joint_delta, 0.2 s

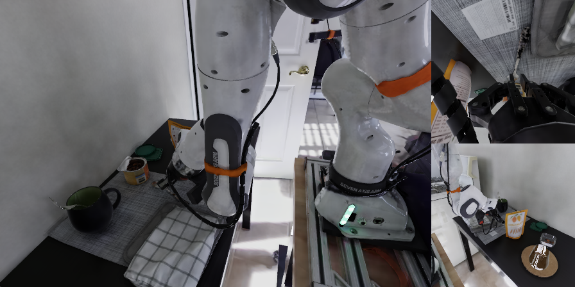R joints 50 36 -28 -152 25 213 25, 511 48 47, 58 -22 -78, 34 94 0, 20. Camera 183 508 534, 28 -80 -54, -95 -31 -4

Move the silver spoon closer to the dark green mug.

R494532515515506504522499
